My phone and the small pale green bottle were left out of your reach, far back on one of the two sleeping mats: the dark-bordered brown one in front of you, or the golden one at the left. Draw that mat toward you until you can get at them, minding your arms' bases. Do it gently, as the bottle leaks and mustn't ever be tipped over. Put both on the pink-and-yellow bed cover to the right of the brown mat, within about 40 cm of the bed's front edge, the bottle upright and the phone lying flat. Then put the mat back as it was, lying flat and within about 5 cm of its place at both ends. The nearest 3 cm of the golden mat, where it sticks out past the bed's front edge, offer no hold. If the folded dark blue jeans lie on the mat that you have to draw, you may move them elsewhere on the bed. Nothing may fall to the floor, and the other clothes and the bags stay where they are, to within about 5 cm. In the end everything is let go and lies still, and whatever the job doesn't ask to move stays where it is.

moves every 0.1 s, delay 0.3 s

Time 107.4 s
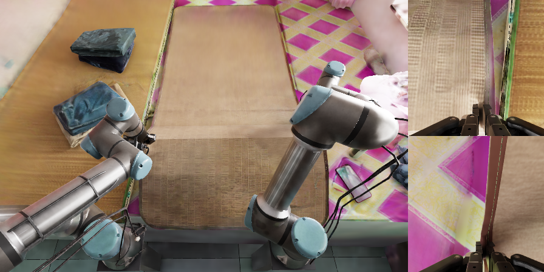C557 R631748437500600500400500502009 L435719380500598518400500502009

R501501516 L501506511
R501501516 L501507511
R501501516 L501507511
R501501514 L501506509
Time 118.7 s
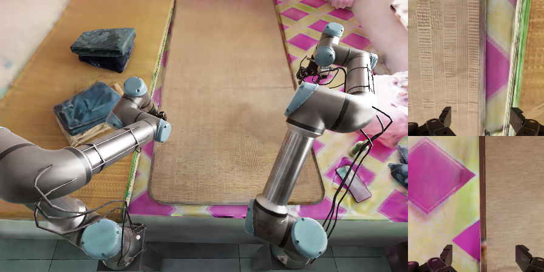C557 R634731476500600499400500502086 L438730414500598518400499502083

R502496499 L501496500
R501497499 L500497500
R501498500
hold
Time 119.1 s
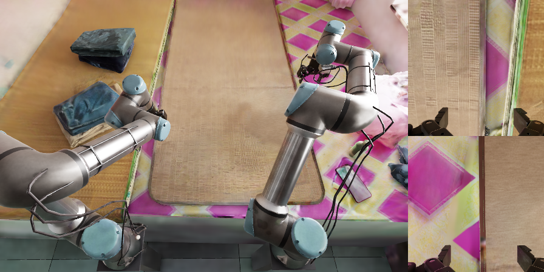C557 R634729476500600499400500502088 L438728414500598518400500502087

hold
hold
hold
hold
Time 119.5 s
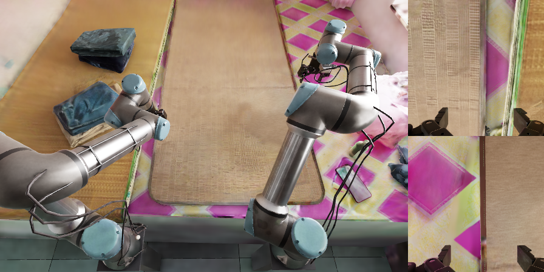C557 R635728476500600499400500502088 L438727414501598518400500502087

hold
hold
hold
hold
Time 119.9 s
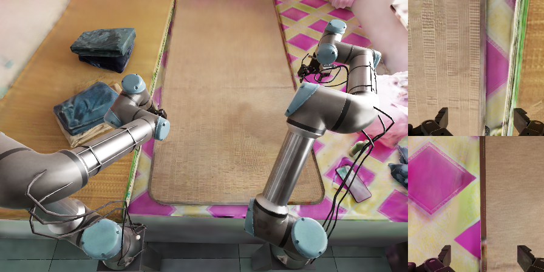C557 R635728476500600499400500502088 L438727414501598518400500502087

hold
hold
hold
hold
